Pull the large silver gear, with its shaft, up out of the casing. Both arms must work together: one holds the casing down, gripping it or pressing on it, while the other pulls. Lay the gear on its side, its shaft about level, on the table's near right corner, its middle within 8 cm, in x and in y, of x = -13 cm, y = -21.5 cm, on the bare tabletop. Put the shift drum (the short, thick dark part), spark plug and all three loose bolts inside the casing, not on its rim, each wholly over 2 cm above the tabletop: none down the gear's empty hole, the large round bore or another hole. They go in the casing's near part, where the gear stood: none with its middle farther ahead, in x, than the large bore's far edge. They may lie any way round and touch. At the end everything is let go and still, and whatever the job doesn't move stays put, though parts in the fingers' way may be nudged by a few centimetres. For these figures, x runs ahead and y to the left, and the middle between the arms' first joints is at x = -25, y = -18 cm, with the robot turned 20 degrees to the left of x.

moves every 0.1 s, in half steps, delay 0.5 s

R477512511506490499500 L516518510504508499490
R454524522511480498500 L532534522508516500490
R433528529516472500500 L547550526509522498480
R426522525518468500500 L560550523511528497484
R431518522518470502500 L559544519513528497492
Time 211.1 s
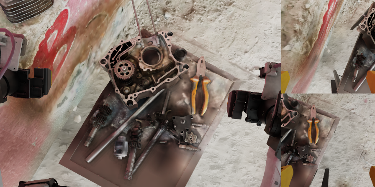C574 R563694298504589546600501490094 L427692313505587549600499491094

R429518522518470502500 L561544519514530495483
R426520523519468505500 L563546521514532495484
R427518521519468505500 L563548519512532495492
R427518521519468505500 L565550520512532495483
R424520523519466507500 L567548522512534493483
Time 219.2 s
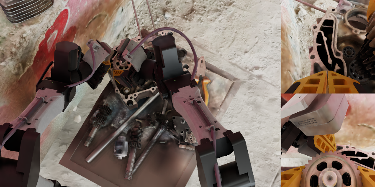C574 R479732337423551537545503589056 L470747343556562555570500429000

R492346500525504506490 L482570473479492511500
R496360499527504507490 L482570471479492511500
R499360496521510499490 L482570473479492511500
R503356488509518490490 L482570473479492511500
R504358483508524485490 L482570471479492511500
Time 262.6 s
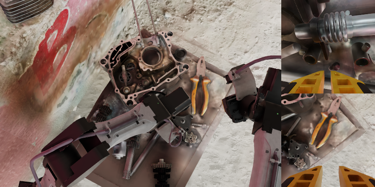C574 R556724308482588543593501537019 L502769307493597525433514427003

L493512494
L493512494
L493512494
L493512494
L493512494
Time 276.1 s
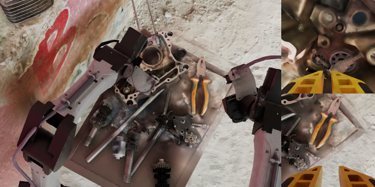C574 R556724308482588543593501537018 L486753337511596526448528419008

L492502515501486494500
L495498513503490497500
L497494512503494497500
L497494512503494497500
L497492512
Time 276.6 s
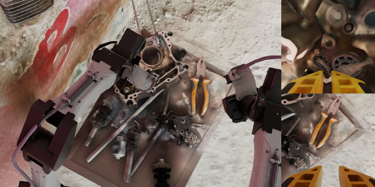C574 R556724308482588543593501537018 L486755339512595529456531416008

L497492512
L498492510
L500492508
L501492506
L502492507
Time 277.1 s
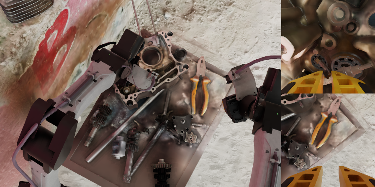C574 R556724308482588543593501537018 L485756340513595529459532414008

L503494505
L503494505
L503494505
L503494505
L503494503
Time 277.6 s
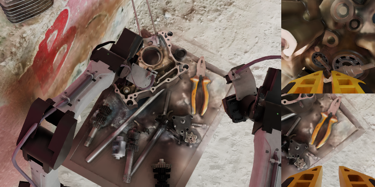C574 R556724308482588543593501537018 L485756340513595529461532414008

L501494502
L501494504
L503494503
L501494502
hold
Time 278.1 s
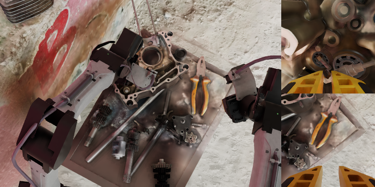C574 R556724308482588543593501537018 L485756340513595530461532414008

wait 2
R496500499493488496500 L500498500500500500510
R495500497485476494500 L500498500500500500510
R490514498480466489500 L498476500495490495507
R487530503483458486500 L497456497488478489500
R479554495481456483505 L489440493485466484500
R473568491482452481505 L484432490485458478500
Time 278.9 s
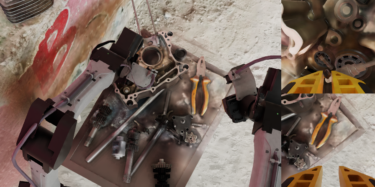C574 R556724308482589543593501537018 L485756341513594530461533414009

R480554491485466486500 L488450489490468483500
R481568485485468486500 L487446486495470480500
R477578484485468486500 L482444481493470480500
R476578482482468487500 L479446478492472482500
R476582480481468485508 L473446477493470480500
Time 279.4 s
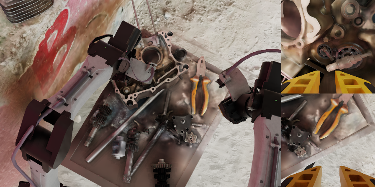C574 R554729306480594528584502554021 L484750340513596525472528408017

R476584482484466482508 L470444472493468478500
R478574480485470484500 L472454473493474480500
R479576476481466483500 L462456462491470477500
R480580479482462479500 L453464449485466476500
R480576479481458477500 L443464439484462473500
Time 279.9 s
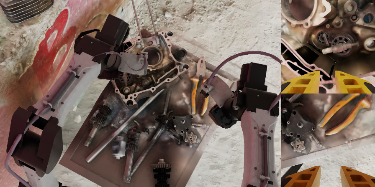C574 R550741303483597516573501569025 L479742338518596522493523403017

R487564478481458475500 L442458441487462470500
R495540486486468480500 L462474452489474477500
R498524489491480487500 L462478452489474477500
R500516492494488492500 L459484447490472475500
R498514491495490495500 L466490453490476481500
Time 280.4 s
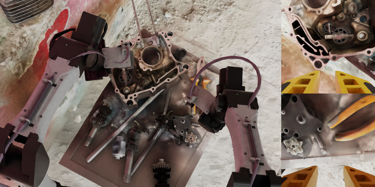C574 R546755301491599506557500582030 L470731334527593524517520404017

R496514491495492497500 L472484456493478480500
R496514493495492497500 L475490457493478478500
R496512493495496497500 L469496458491478479500
R497508495 L484500465492486484500
R499504498 L491502469494486484500
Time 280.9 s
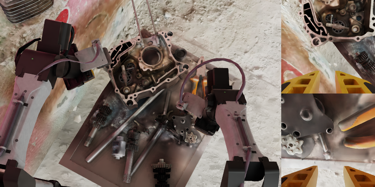C574 R545760300499600501546500589030 L459722328535589530540515410017

L491510469494486484500
L487506470496484485500
L487504476497486487500
L491506477497488487500
L496510481496492491500
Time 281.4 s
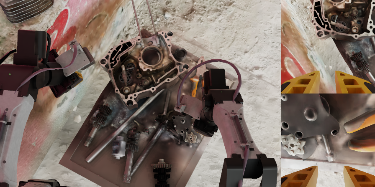C574 R545761299501600499543501590030 L453717324540584536554510416017

L496516481497486485500
L494518482500480482500
L493520478499478479500
L499518479496486485500
L504518483492492490500
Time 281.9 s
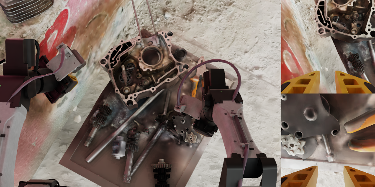C574 R545761299501600498543501590030 L450716321542581540562506422017

L505518487493498494500
L503518488495498497500
L503518488
L503518488
L502514490
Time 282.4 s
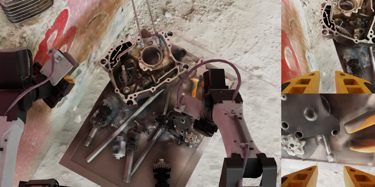C574 R545761299501600498543501590030 L448716319544576548571503430017

L503506495
L503502497
hold
hold
hold
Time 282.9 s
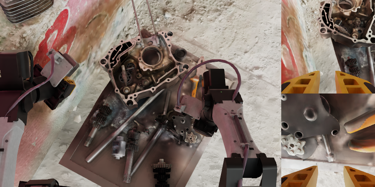C574 R545761299501600498543501590030 L449718318545576547572500431017

hold
R494504499500486502500
R486508497500474502500
R481508495500464502494
R477506494500458502494
R484512496500468502500
R492520498500478502500
R499528496500488502500
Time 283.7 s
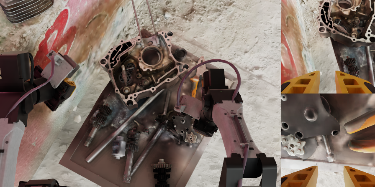C574 R544762299501600499542501591030 L449718318545576547572500431017

R499532496498492501500
R499526494498494501500
R499522496498494501500
R499518496
R499520498
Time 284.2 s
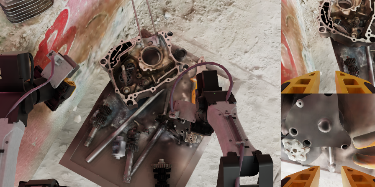C574 R542764299501600499527501596025 L449718318545576547572500431017

R499516496
R499514496
R499518496
R499518496
R499516496
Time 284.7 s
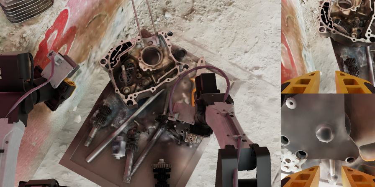C574 R541769298501600499525501597025 L449718318545576547572500431017

R499516494
R499516494
R499516494498496501475
R499516494498496501475
R499518494498496500493
R500518492
R500518492
R500518490
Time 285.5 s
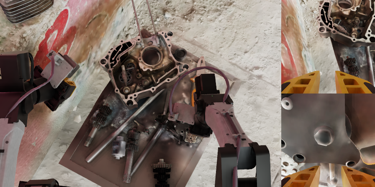C574 R541770299501600499525501597016 L449718318545576547572500431017

R501518488
R501518488496496501496
R501518488496496501496
R501518488496496501496
R501518488496496501496
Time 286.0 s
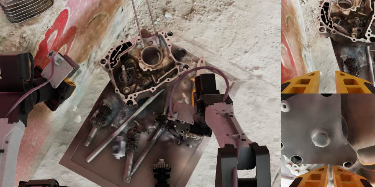C574 R541770299501600501525499597004 L449718318545576547572500431017

R501518488496496501496
R501518488496496501496
R501516488494496501496
R501490488495496503496
R501462488497494503496
R492422498502492507496
R485386519512492511496
R463364559525492514496
R448364570527492517496
R434392566520492517496
R431414562519494517496
R431432557515498516496
R450456537507500512496
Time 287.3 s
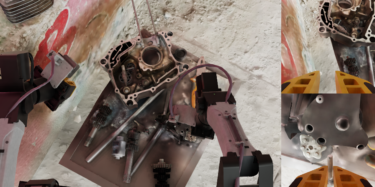C574 R541761296500600495523505597004 L449718318545576547572500431017

R447468539505502512496
R442470545505500512496
R429466557507500514496
R447470541505500512496
R445472540505502512496
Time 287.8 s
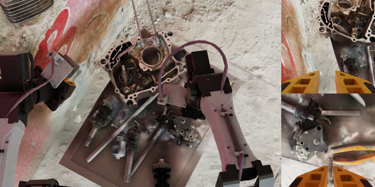C574 R530744307493600506517495598004 L449718318545576547572500431017

R440472545505500512496
R426472558507500514496
R445476540505500512496
R445476538505500512496
R440474545505500512496
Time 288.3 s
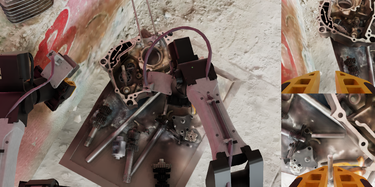C574 R519741316488599508516494599004 L449718318545576547572500431017

R427474556507500514496
R423486555507500514496
R423494555506498516496
R433494547505498514496
R437508548506498516496
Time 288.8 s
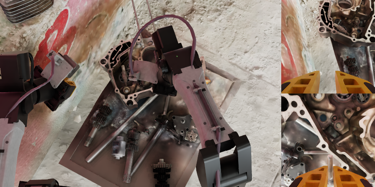C574 R508739324484598511515491599004 L449718318545576547572500431017

R439518549508500516496
R452514538507500514496
R461522525505500512496
R467520525505498512496
R475522519503498511496
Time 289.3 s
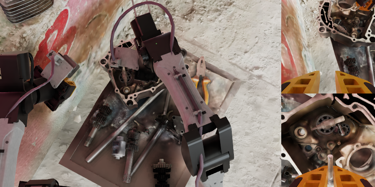C574 R494741334479597513513489599004 L449718318545576547572500431017

R482534506498498508496
R487536501498498508496
R490532498497498505496
R491528496497498505496
R491520496497498505496
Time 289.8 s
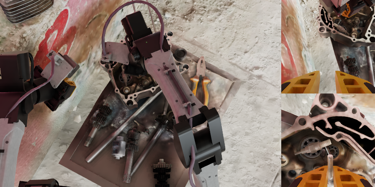C574 R487746341474595519514485598004 L449718318545576547572500431017

R493518496497498505496
R493520496
R493522496
R493524496
R495518497
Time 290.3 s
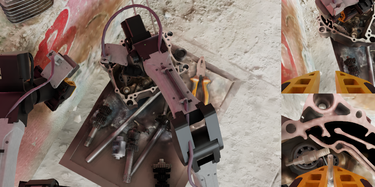C574 R485752343472594520514484598004 L449718318545576547572500431017

R495512497
R495508495
R495506497
R495504497
R495502497
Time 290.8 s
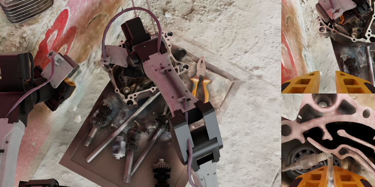C574 R485755343471594520514484598004 L449718318545576547572500431017

R496502499
hold
hold
hold
hold
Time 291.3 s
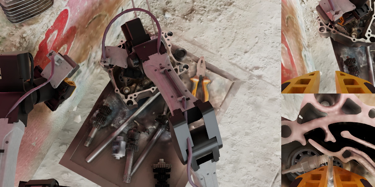C574 R484756342470594519513485598004 L449718318545576547572500431017

hold
R500498500502500500514
R500500500502500500510
R502500499500500500506
hold
R502496499
R500496500
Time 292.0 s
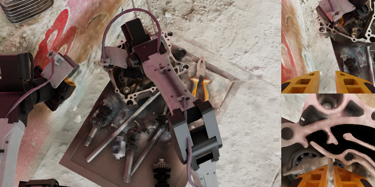C574 R484757342469593518513485598006 L449718318545576547572500431017

R500496498
R502470500500514498500
R502446500500526498500
R501418502503540497500
R496392507509548496500
